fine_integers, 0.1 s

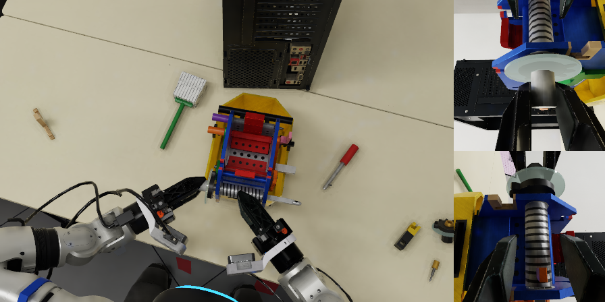R 261 0 168, 59 80 2, -1 -2 100, 37. L 266 77 168, 74 -68 0, 0 1 -100, 18. Camera 81 -28 942, 31 10 -95, 30 -96 0
26051,8,16779,6065,18360,18730,3729,26623,7656,16753,-7541,17338,-17277,1792

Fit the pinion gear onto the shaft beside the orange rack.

26051,10,16776,6068,18357,18734,3782,26582,8195,16775,-7536,17344,-17309,0
